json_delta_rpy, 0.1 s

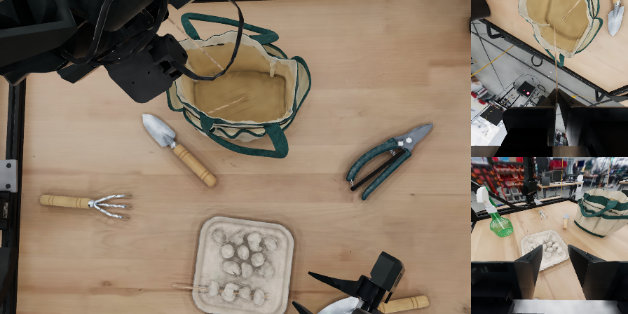R -106 -53 121, 45 79 -41, 87 -49 0, 40. L 230 129 273, 53 -17 -83, -35 85 -40, 1. Camera 4 -1 706, 12 8 -99, 0 -100 -8

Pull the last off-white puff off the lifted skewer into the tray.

{"right": {"grip": 0.52}, "left": {"position": {"x": -9.6, "y": -17.3, "z": -27.0}, "rotation": {"roll": 4.5, "pitch": -2.4, "yaw": -0.2}, "grip": 0.00}}
